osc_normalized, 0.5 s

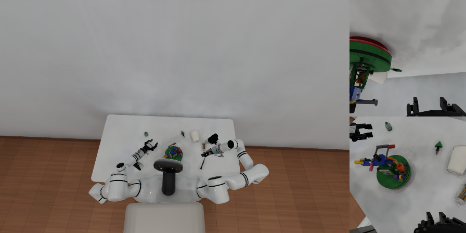R 301 -249 151, 10 44 -89, 68 -68 -26, 19. L 393 133 134, 74 -56 -37, 58 81 -7, 47. Camera -149 -22 1473, 50 0 -86, 1 -100 1

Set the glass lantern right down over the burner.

[0.000, 0.000, 0.000, 0.000, 0.000, 0.000, 0.36, 0.204, 0.343, -0.208, 0.152, 0.181, 0.309, -0.51]
